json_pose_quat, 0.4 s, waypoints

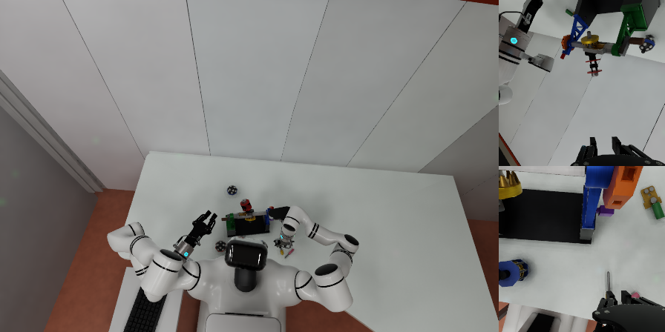R 237 -152 59, -1 0 -100, 28 -96 0, 16. L 252 159 324, 87 -49 5, 46 78 -42, 27. Camera -161 6 1423, 51 2 -86, 8 -100 3
{"right": {"position": [0.237, -0.152, 0.059], "rotation": [0.000, 0.990, 0.142, -0.004], "gripper": 0.016}, "left": {"position": [0.252, 0.159, 0.324], "rotation": [0.643, 0.027, 0.690, -0.332], "gripper": 0.027}}

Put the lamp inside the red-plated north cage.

{"right": {"rotation": [0.000, 0.990, 0.143, -0.004]}, "left": {"position": [0.266, 0.159, 0.321], "rotation": [0.668, 0.039, 0.661, -0.339]}}
